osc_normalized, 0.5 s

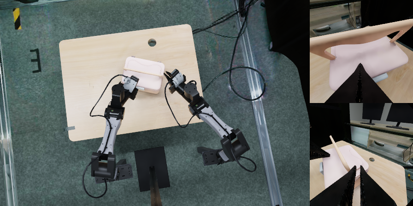R 472 -54 205, 80 54 -27, 56 -83 1, 12. L 469 112 164, 66 -53 -53, -63 -77 -1, 0. Camera 187 86 1456, 12 -5 -99, -16 -99 3

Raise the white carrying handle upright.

[-0.312, -0.232, 0.148, 0.007, -0.004, 0.004, 0.19, -0.023, 0.055, 0.159, 0.006, 0.049, -0.010, 0.71]
